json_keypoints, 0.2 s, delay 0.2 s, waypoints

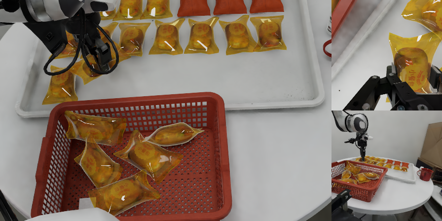R 637 178 80, 3 -3 -100, 66 75 0, 49. Camera -97 -209 855, 61 21 -76, 19 -97 -12
{"arm": {"points": [633.4, 181.1, 199.5, 614.2, 152.1, 79.6, 659.8, 203.6, 79.6]}}

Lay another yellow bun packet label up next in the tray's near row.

{"arm": {"points": [618.7, 197.3, 195.1, 628.2, 180.4, 75.8, 631.0, 209.0, 75.4]}}
